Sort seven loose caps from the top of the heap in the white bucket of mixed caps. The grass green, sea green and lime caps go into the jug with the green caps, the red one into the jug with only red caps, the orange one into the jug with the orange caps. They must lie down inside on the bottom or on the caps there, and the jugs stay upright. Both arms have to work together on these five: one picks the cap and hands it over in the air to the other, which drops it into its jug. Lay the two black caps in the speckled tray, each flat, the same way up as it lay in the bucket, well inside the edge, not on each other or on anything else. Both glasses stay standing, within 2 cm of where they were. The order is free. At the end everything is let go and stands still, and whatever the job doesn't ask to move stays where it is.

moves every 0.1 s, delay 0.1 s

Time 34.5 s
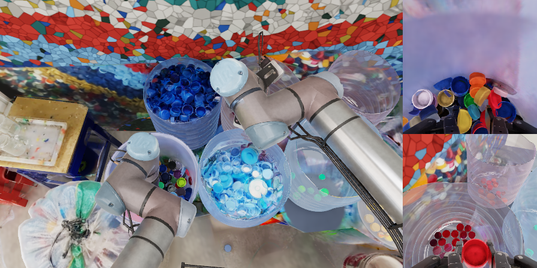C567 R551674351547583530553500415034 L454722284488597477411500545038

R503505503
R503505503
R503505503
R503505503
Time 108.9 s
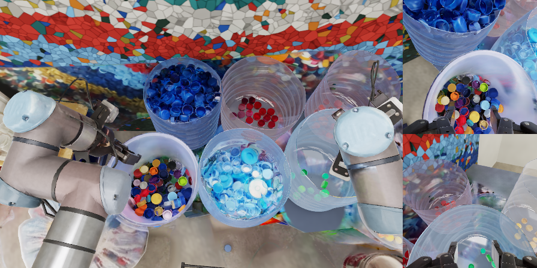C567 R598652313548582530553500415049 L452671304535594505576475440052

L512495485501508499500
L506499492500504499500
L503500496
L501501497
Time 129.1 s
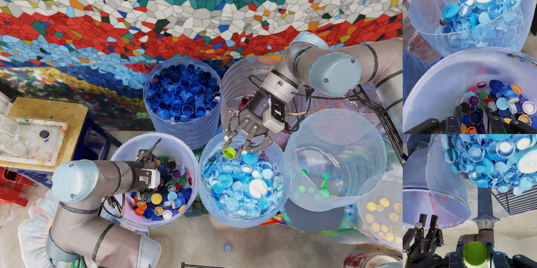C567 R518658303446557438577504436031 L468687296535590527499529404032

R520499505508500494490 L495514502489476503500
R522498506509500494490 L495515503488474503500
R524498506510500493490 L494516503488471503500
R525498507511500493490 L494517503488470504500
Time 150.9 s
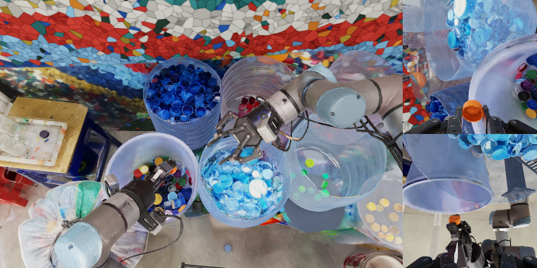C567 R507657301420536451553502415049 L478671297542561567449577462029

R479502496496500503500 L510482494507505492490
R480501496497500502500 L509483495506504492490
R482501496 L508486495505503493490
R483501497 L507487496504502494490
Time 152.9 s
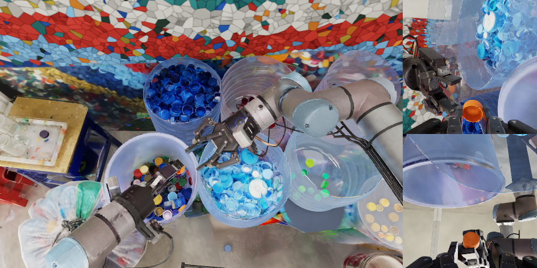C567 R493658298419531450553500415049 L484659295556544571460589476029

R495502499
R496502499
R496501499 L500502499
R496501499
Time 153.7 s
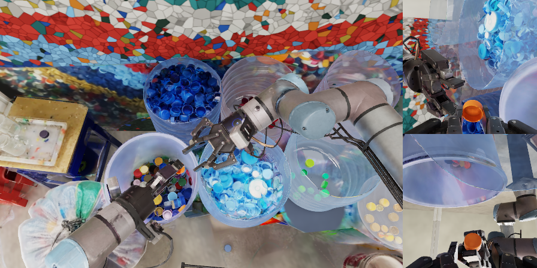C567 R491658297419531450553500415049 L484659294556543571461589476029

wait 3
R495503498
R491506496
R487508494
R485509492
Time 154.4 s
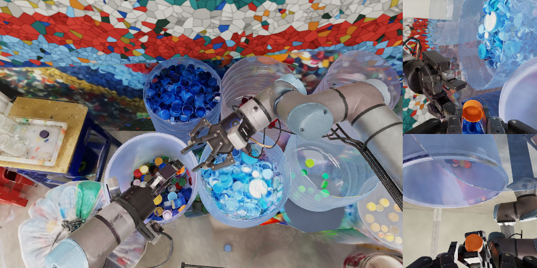C567 R490659297419531450553500415049 L484659294556543571461589476029

R484510492
R483510491
R487508493
R491506495
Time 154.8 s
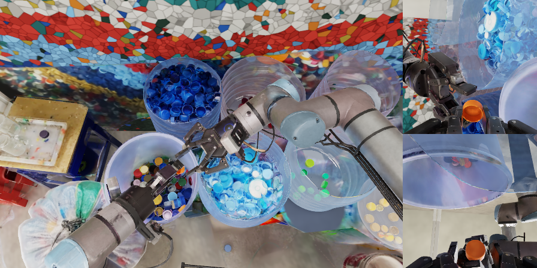C567 R486661295419531450553500415049 L484659294556543571461589476029

R495503497500500501460
R498502498500500501460
R499501499500500500460
hold
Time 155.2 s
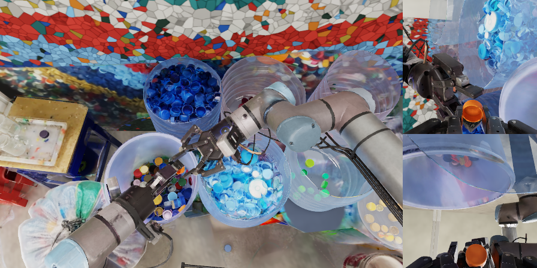C567 R485662294419531450553500415043 L484659294556543571461589476029

R500500500500500500462
R500500500500500500471
R501500500500500500471
R501500500500500500471
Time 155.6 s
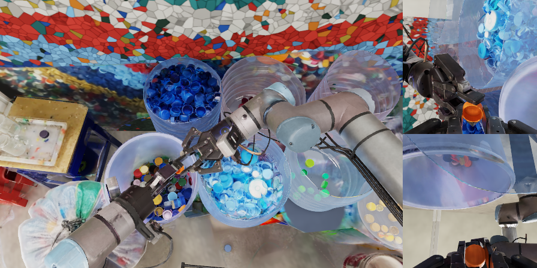C567 R484662294419531450553500415028 L484659294555543571461589476029

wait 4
L501499499500501499514
L501499499500501499511
L498497495500501499511
L495494492500500499511
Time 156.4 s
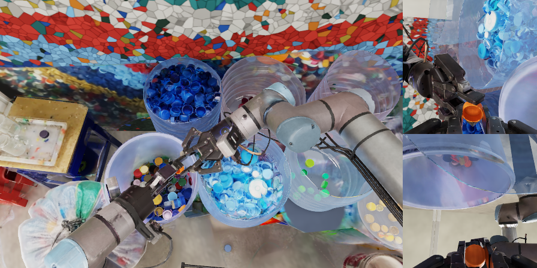C567 R484662294419531450553500415028 L484659294556543571461589476032

L491493489500500500505
L488493486
R506498503 L489501491498500502500
R511497505 L490508496497500503500
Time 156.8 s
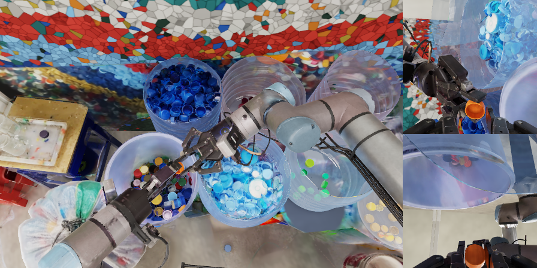C567 R485662294419531450553500415028 L482657292556543571461589477040

R516496508 L491516501496500504500
R519494509 L492520504495499505500
R521494510 L493523506495499505500
R522494510 L493524507494499505500
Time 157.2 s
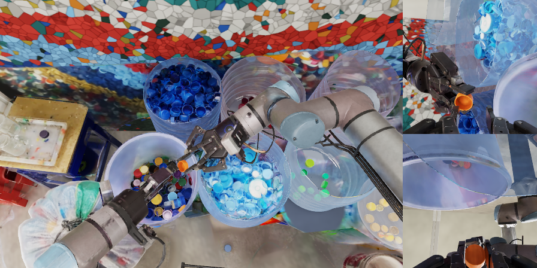C567 R488662295419531450553499415028 L480659292555546570459587474040

R522494510 L493524508495499505500
R523493510 L493524508494499505500
R517494507 L495519506496500504500
R517495507 L495519507494498503500
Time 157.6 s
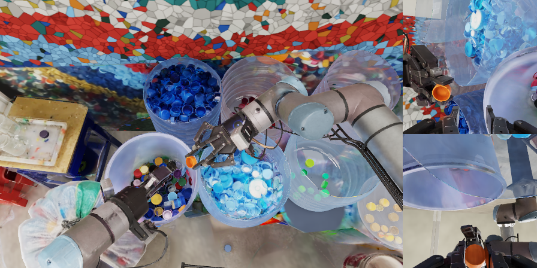C567 R493661297419531450553499415028 L479665294552552568456584470040

R518495508 L495519507492497502500
R520495508500500499490 L495521508490495502500
R521494509 L494522509489494502500
R522495509501500498490 L494523509488494502500
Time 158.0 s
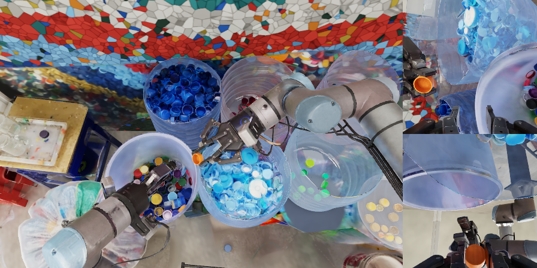C567 R497660299419531450553499415028 L478669295550556566455582464040

R522495510 L494523509487492501500
R522495510501500497490 L494523509486490500500
R522495510501500496490 L495524509485489499500
R519495508501500497490 L495520507487490498500
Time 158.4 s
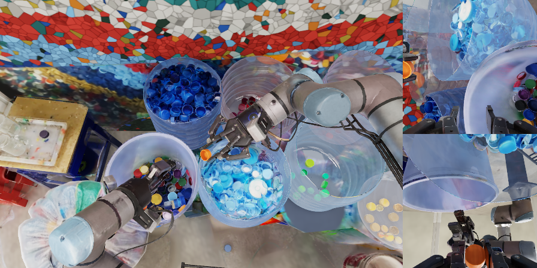C567 R502659302420532450553499415028 L476675297546563562457577453040

R519495508501500496490 L496520507486489498500
R519495508501500496490 L495520507485488498500
R520495509501500495490 L495521508484487498500
R521495509501500494490 L495522508483485497500
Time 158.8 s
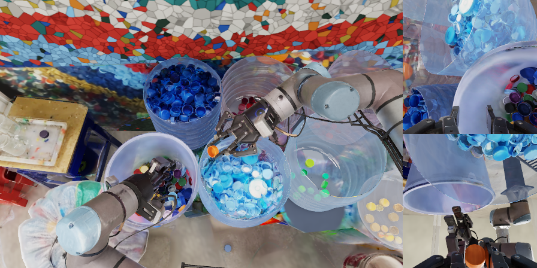C567 R507658304421535450553498415028 L475679299541570559463572441040

R522495510501500494490 L495523508483483497500
R520496509501500494490 L495521507484484497500
R521496509501500494490 L495522507484483497500
R521496509501501494490 L495522507484482497500
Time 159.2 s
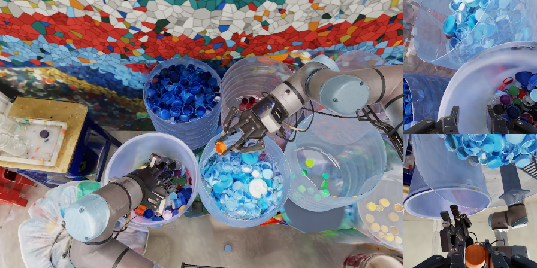C567 R512658306423539450552496415028 L474685301536576554474563427040

R519496508501501495490 L496520507486484498500
R519496508502501494490 L495521507485482498500
R520496508502500494490 L495521507485481498500
R518496508502500494490 L496519506486483498500
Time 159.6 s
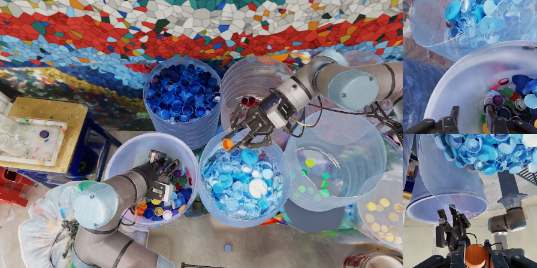C567 R516657308424543451552494415028 L473689303531582549487554417040

R519496508502500494490 L496520506485482499500
R520496509502500493490 L496521506485481499500
R518496508501500494490 L496519506487483499500
R519496508501500493490 L496520506486481499500
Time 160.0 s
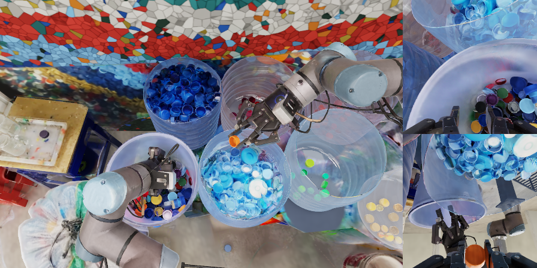C567 R521657310427548451552492415028 L472694304526587543501544410040

R520496508501501493490 L496521506486480499500
R518497507501501494490 L497519505488482500500
R519498508501501493490 L496520506488481500500
R520497509502501493490 L496521506488480500500
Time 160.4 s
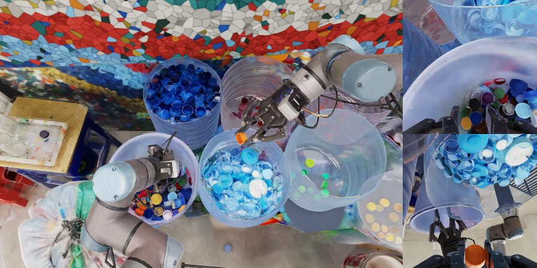C567 R525656312429552452551490414028 L471699306520591536515534407040

R518497508502500493490 L497519505489481500500
R520497509502500493490 L497521505489481500500
R520497509502500492490 L497522505490480500500
R520497509502501492490 L497521505490481499500
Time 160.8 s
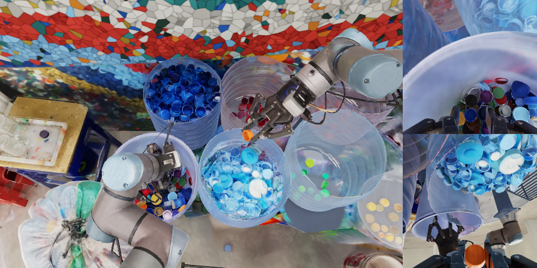C567 R530656314432556453550488414028 L470703307515594531530525408040

R521497510502501492490 L497522506492480498500
R522498510502501491490 L497523506493480497500
R523498510502501491490 L496524506495480497500
R520498509502501492490 L496521505496483497500
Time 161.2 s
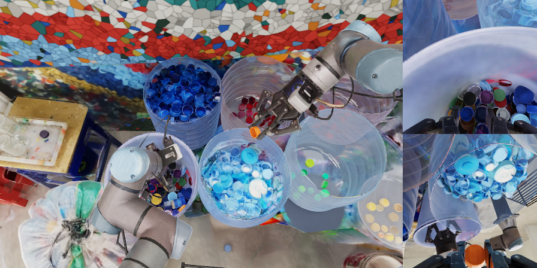C567 R535655316436562454549486414028 L470708309512596526546518413040

R520498509502501492490 L497521505497484497500
R521498510502501491490 L497522504498485497500
R522498510502501491490 L497524504498485496500
R523498511502501490490 L497526503498485496500
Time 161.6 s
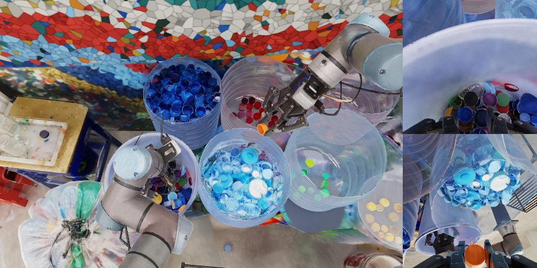C567 R540655318440567456547484413028 L469713310512596526558515420040

R520499509502501492490 L497522502498487497500
R520499509502501491490 L498520501498489497500
R520499509502501491490 L498518501498491498500
R518499509502501492490 L498516500498493498500
